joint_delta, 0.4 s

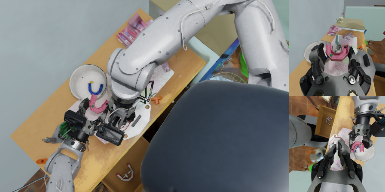R joints 24 -55 -16 -114 5 -24 50, 302 25 356, -11 50 -86, 98 21 0, 4. L joints 32 -46 -4 -83 45 -30 27, 418 18 254, 20 -97 -12, -98 -20 2, 70. Camera 198 25 1087, 12 -16 -98, -80 -59 0

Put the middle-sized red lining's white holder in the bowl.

R455472520630478417512496 L500500500500500500500459
